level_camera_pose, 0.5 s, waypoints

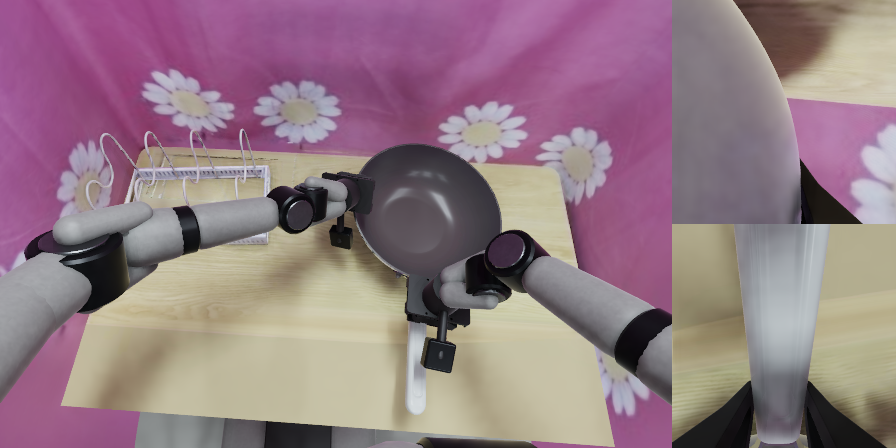R 147 702 167, -18 98 -8, -97 -16 18, 30. L 51 706 441, 36 68 64, -93 20 31, 10. Camera 820, 0 90 45, 100 0 0
R537676292482598492403484518030 L513676360536568564407520531010

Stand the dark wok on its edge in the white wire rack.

R535670294476597495404477516000 L509667362529568567405511530000
